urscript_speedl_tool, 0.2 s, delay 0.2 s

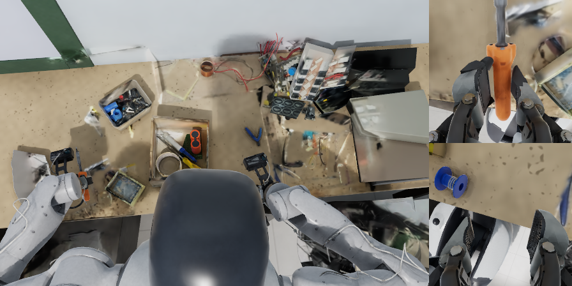R 150 1188 234, -27 89 37, 93 13 35, 65. L -437 1233 255, -9 95 29, 96 0 29, 19. Camera 1306, 1 95 31, 100 -1 0

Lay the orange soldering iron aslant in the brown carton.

speedl(in_tool([0.000, 0.000, 0.000, 0.00, 0.00, 0.00]), a=5) # right
rq_move(116) # right
speedl(in_tool([0.061, 0.137, -0.022, -0.35, 0.01, 1.09]), a=5) # left
rq_move(255) # left
